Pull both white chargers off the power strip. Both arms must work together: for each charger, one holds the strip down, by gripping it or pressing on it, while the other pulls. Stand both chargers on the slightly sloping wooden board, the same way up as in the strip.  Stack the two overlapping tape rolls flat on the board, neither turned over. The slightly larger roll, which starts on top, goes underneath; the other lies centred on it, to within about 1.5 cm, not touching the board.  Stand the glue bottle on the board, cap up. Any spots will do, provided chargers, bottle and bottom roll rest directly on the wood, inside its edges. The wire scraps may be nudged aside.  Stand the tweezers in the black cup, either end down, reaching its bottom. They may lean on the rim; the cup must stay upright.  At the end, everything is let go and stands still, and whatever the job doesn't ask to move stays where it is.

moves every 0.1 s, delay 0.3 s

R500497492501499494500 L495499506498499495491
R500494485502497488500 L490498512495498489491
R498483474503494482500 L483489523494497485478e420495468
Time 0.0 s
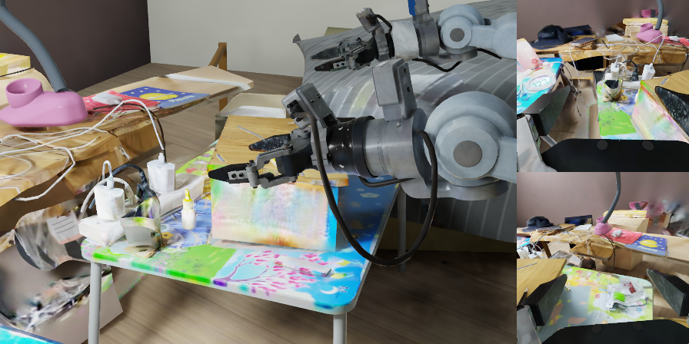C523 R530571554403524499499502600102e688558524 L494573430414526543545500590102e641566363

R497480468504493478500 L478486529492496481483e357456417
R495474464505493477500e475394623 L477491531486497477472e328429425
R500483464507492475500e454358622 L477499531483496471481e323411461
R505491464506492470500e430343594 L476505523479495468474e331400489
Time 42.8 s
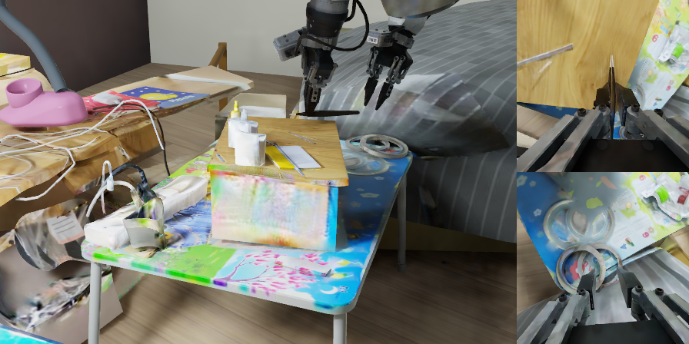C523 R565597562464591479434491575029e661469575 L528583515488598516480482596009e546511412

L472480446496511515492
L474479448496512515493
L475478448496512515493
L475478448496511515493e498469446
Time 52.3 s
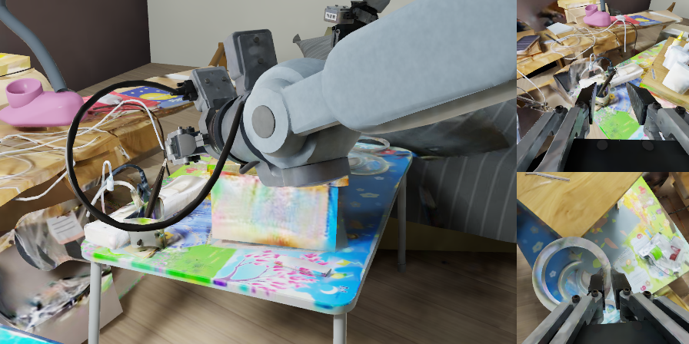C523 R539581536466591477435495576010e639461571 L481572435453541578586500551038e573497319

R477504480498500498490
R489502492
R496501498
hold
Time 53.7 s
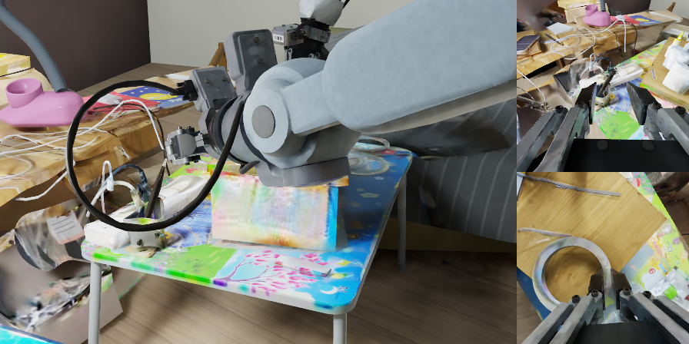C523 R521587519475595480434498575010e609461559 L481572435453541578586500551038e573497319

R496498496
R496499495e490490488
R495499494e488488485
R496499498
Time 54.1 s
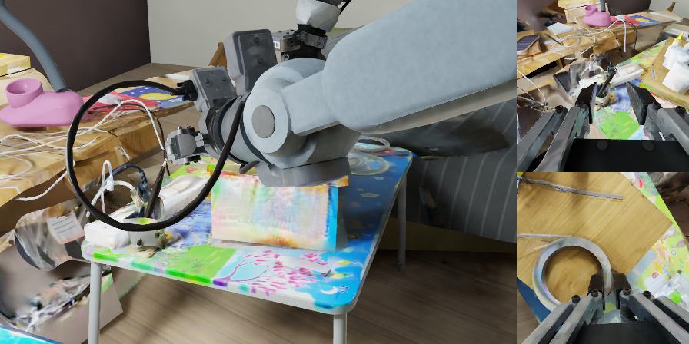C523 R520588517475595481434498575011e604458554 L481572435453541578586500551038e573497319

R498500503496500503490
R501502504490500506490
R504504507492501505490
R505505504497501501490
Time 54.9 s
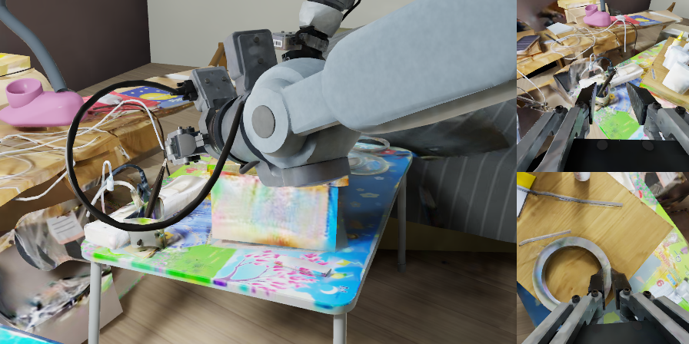C523 R518589516470591472434502576010e606459556 L481572435453541578586500551038e573497319

R500500500500499500518
R500500501500500501516
R500501502500500500506
R501501501
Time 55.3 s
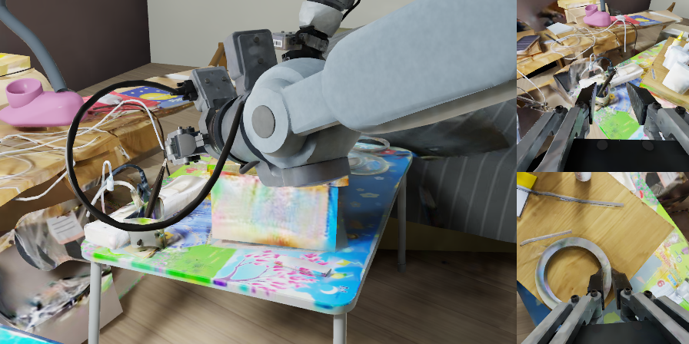C523 R518589515470591471434502575017e606459556 L481572435453541578586500551038e573497319

hold
R501501501
R501501501
R504487503
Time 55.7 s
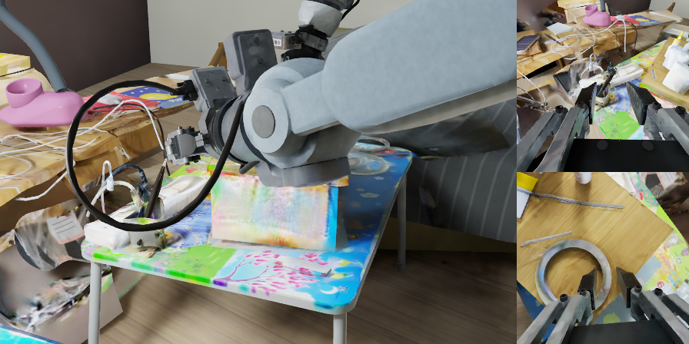C523 R518588515470591471434502575028e606459556 L481572435453541578586500551038e573497319

R506473505
R524475518501500501500
R544487531
R560498538501501499500
R560498536
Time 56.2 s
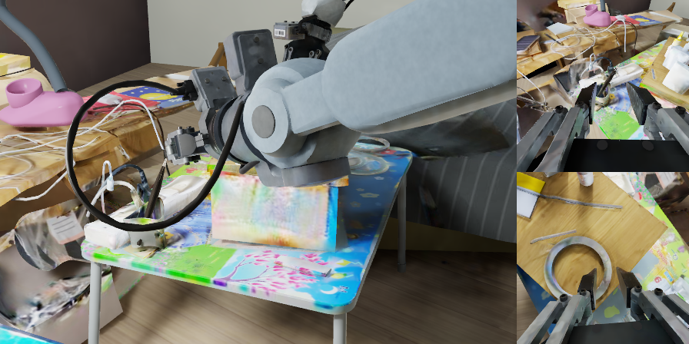C523 R521583518470591471434502575028e611456558 L481572435453541578586500551038e573497319

R558497535500501499500e566505523
R558498537500501499500e570511521
R555498535500501499500
R555498535
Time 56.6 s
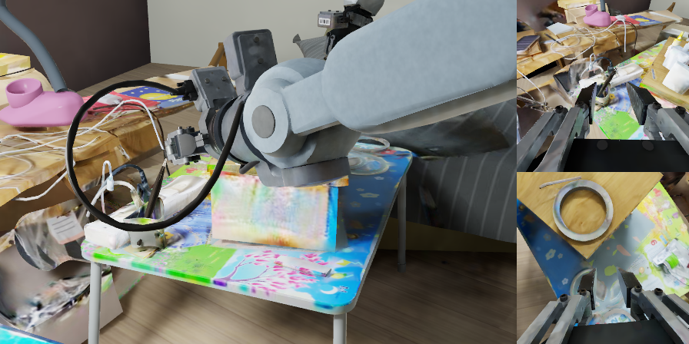C523 R543582533471592474434501575028e632453566 L481572435453541578586500551038e573497319

R543512528500501500500
R531526520
R516543510e502525507
R506554505e481527507
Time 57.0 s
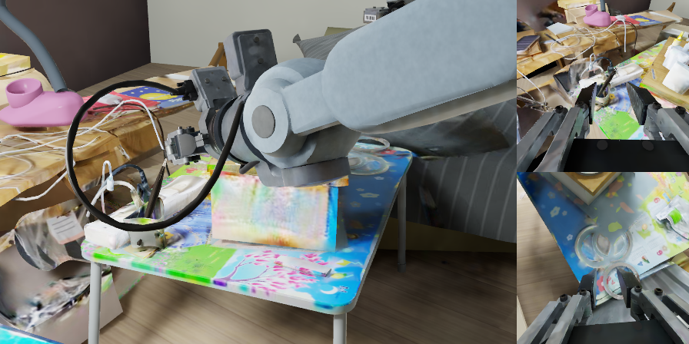C523 R566583548473593475434501575028e656458572 L481572435453541578586500551038e573497319

R502547499
R503535499
R500517500
R500506500
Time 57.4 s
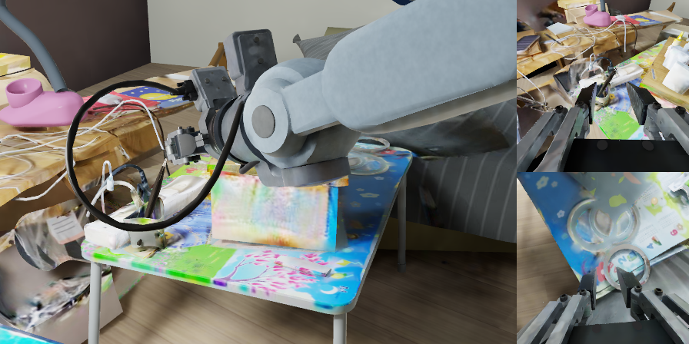C523 R572600552472593475435500576028e658465574 L481572435453541578586500551038e573497319

R498499500
R498499500
R498499500
R498499500
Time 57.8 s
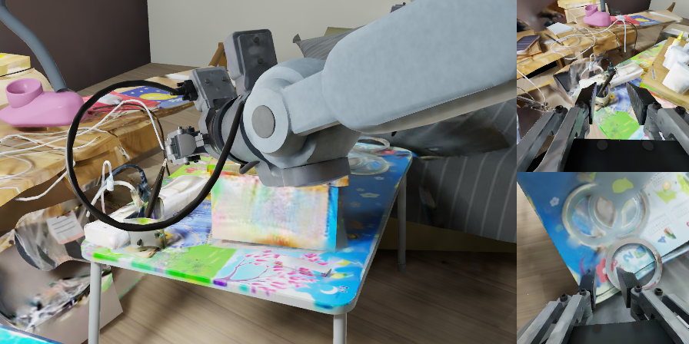C523 R573606552473593475435501576028e653468575 L481572435453541578586500551038e573497319

R498499499
R498499499
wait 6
R500510500
R499519500
R502523501
R502520501
R502515501
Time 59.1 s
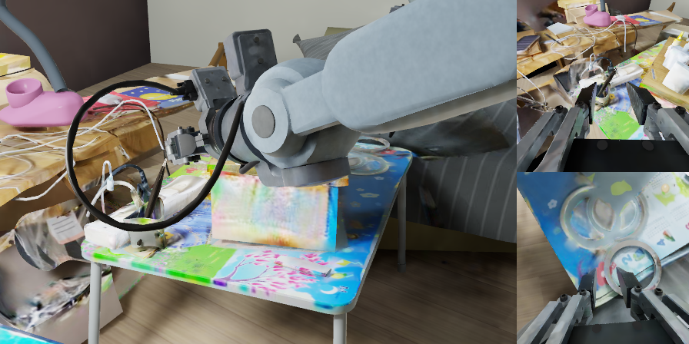C523 R572608552472592475435501576028e651468575 L481572435453541578586500551038e573497319

R502511500
R501506501
R501502501
hold
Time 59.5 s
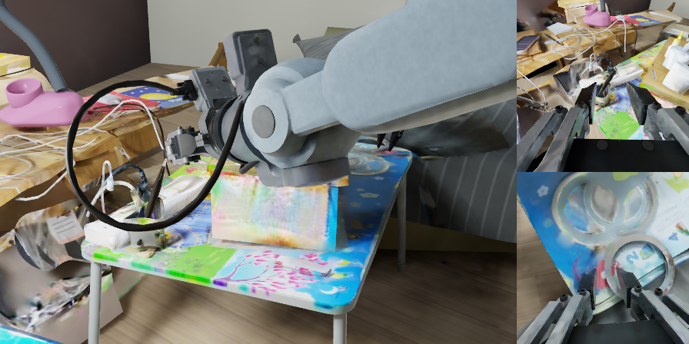C523 R572615552472593475435501576028e645471575 L481572435453541578586500551038e573497319

hold
hold
R501500500501500500472
R501500500501500500472
R501500499500500500482
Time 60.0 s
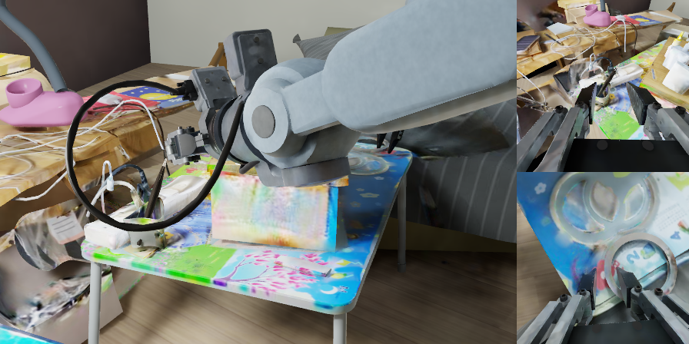C523 R572616552472593475435501576028e645471575 L481572435453541578586500551038e573497319

R500500500500500500491
R500500500500500500491
R500500500500500500491
R500485500
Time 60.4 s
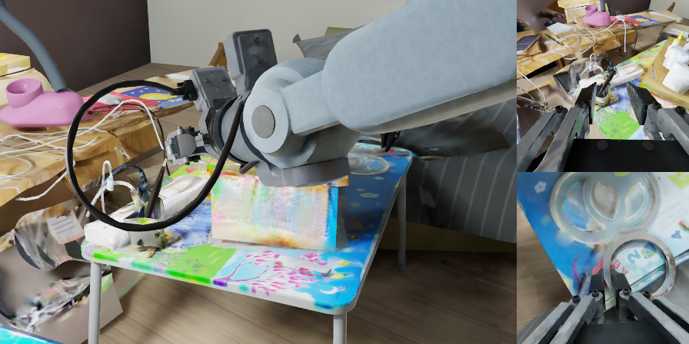C523 R572616552472593475435501576010e646471575 L481572435453541578586500551038e573497319

R500471500
R496450500
R496437499
R493431498e559502497
R493431498e556512496
R482448484499500503491
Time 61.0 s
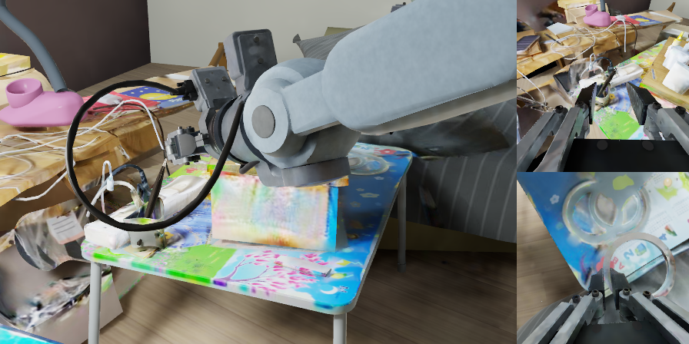C523 R574603552474593475435502576010e655468575 L481572435453541578586500551038e573497319

R473463471500499504491
R469485456
R465498448499499501491e445475498
R465505443499498501491
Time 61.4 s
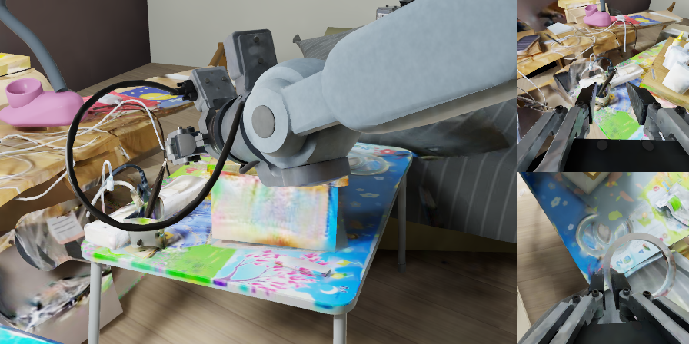C523 R570581549472593475435501576010e669467573 L481572435453541578586500551038e573497319

R466506444499498501491
R465505443499499501491
R464504444499499502491
R466503448e443493481
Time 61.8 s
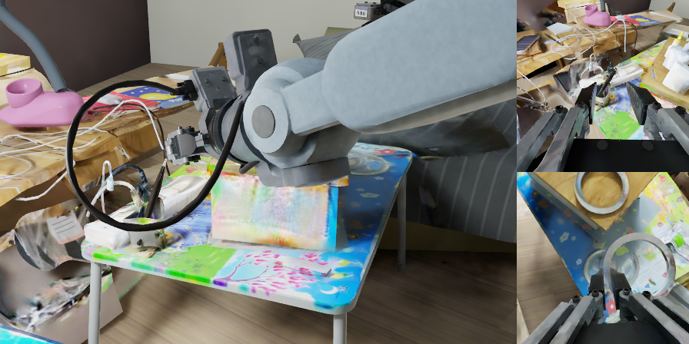C523 R555578530469592475435499576010e650459572 L481572435453541578586500551038e573497319

R468503453499499501491e446493479
R475502466
R483502476
R491501489
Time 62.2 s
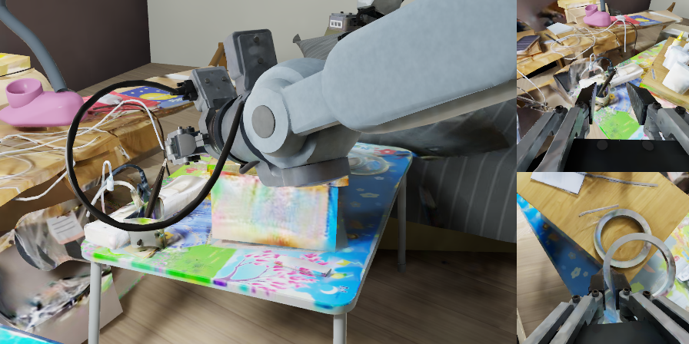C523 R540580508467591473435499576010e628457567 L481572435453541578586500551038e573497319

R496501496
R499501501
hold
Re499496498
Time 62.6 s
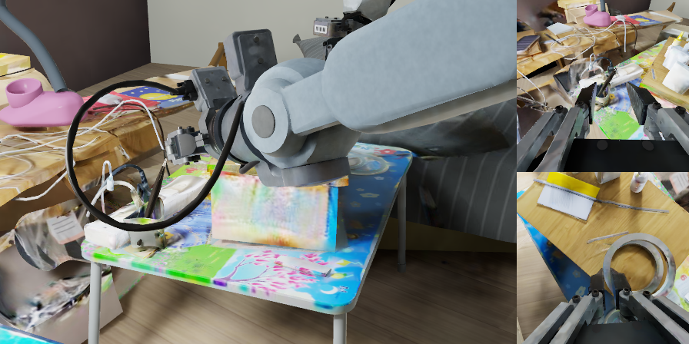C523 R534580500467590473435499576010e617456562 L481572435453541578586500551038e573497319

Re499496498
hold
hold
hold
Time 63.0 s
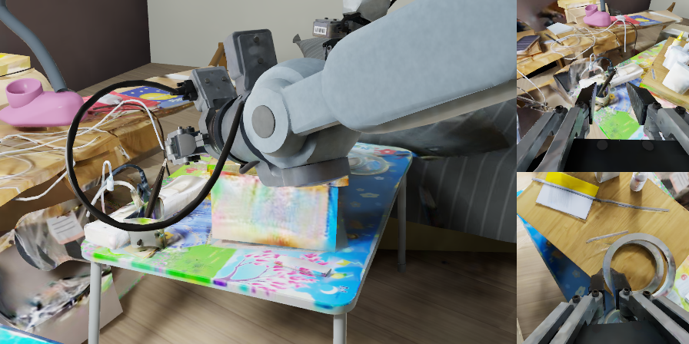C523 R534581500467590473435499576010e617456562 L481572435453541578586500551038e573497319

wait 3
R500504500
R499508500
R500511500500500501491
R500508501
R502507500e493494494
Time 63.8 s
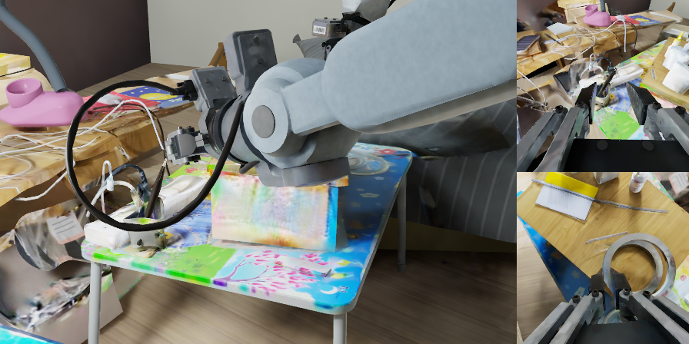C523 R534581500467590473435499576010e617456562 L481572435453541578586500551038e573497319

R501507500e491494492
R500508502
R499508502
R500506501
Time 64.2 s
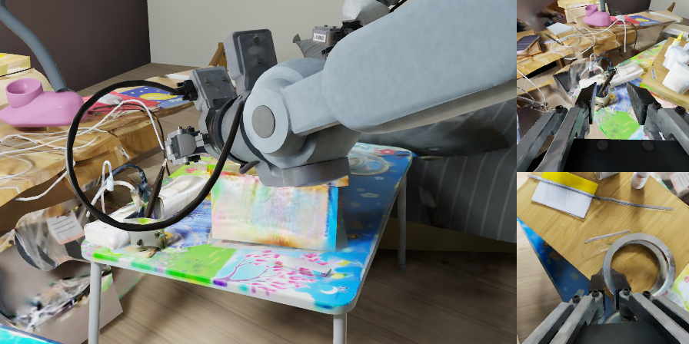C523 R534584500466590472435499576010e615456561 L481572435453541578586500551038e573497319

R501504500
hold
hold
hold
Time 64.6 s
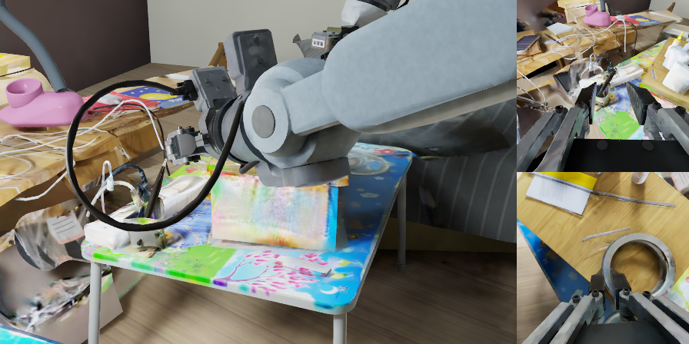C523 R533586500466590473435499576010e613456560 L481572435453541578586500551038e573497319

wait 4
R500500500501500500519
R500500500501500500519
R501500499500500500516
R501499500500500500505
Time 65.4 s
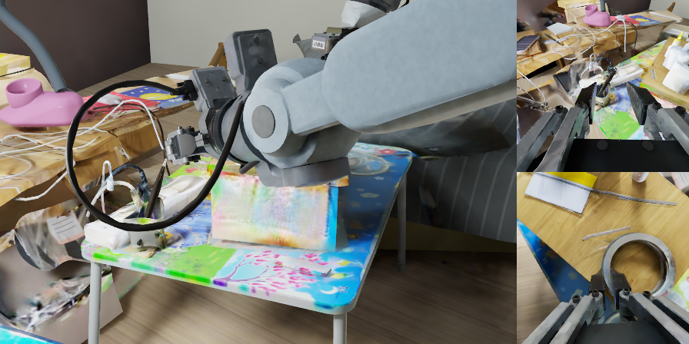C523 R533586500466590473435498576011e613456560 L481572435453541578586500551038e573497319

hold
hold
hold
R500475503
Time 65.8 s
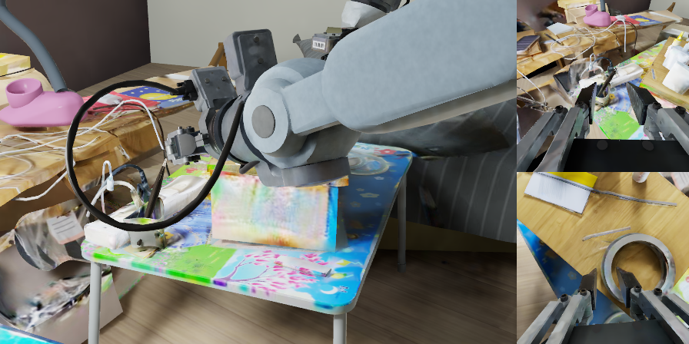C523 R533586500466590473435498576027e613455560 L481572435453541578586500551038e573497319

R501452505
R499437511
R501438515
R500463512
R498486504e507490498
Re499495497
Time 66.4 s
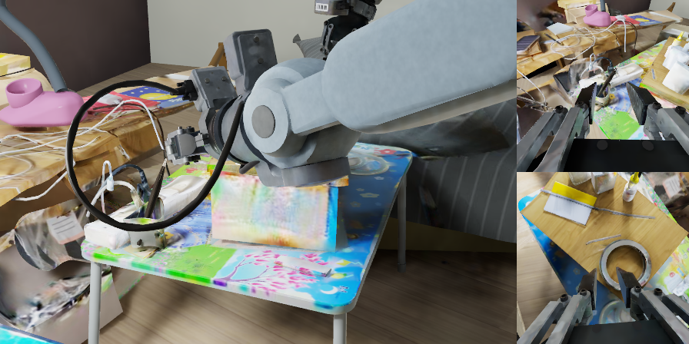C523 R535569503467590473435498576027e622448561 L481572435453541578586500551038e573497319

hold
hold
hold
hold
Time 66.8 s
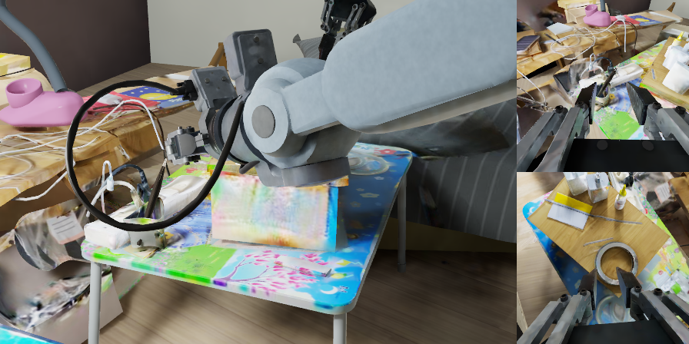C523 R534562505466590474435497576027e627444561 L481572435453541578586500551038e573497319

hold
hold
hold
hold
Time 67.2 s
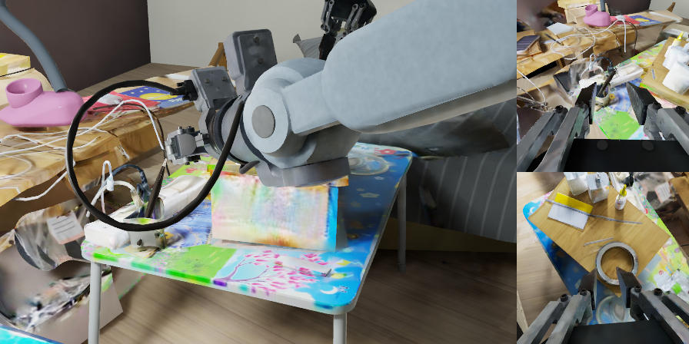C523 R535562505466590474435498576027e627444561 L481572435453541578586500551038e573497319

hold
hold
hold
hold
